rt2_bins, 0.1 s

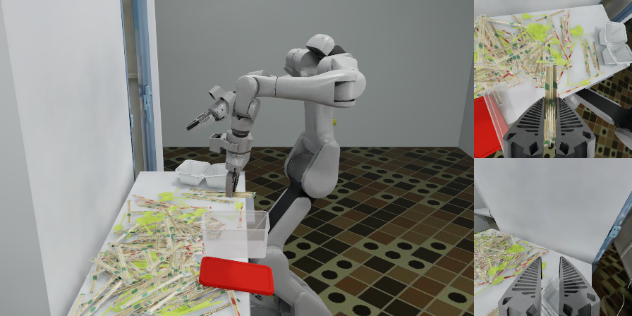R 451 -267 262, 87 11 -47, 13 -99 0, 44. L 451 234 178, 3 -28 -96, -66 -72 19, 27. Camera 962 1683 860, -32 -88 -34, -94 35 0

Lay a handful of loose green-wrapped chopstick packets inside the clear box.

0 128 128 128 128 128 128 159 129 146 127 136 124 131 215
